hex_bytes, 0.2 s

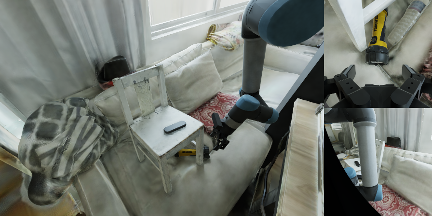R 239 672 416, -35 93 -7, 9 11 99, 85. Camera 825, -4 69 72, 100 6 0

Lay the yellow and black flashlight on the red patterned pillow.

7FB7F08947BE8397C4004
